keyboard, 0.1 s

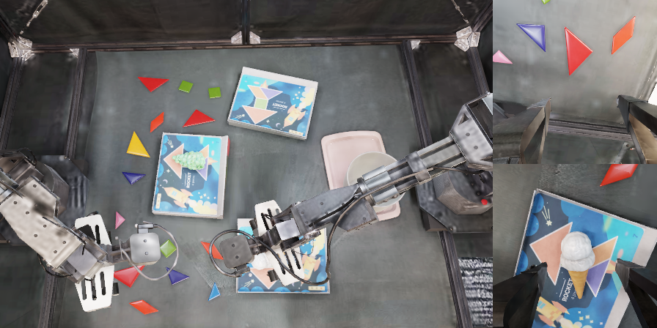R 39 831 137, -26 96 -9, -31 0 95, 61. L -254 783 100, -2 100 0, 23 1 -97, 62. Camera 918, 0 93 37, 100 0 0

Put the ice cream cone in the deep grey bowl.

R> f6 s1 q2
